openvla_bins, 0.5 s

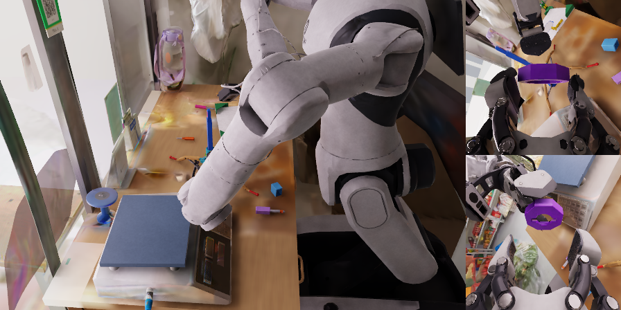R 24 -36 1084, -43 80 -42, -44 21 87, 81. L -8 11 1056, 22 -36 91, 64 75 15, 68. Camera 825, 0 -82 -58

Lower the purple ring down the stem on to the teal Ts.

137 82 130 126 69 135 173 92 82 120 121 120 183 101
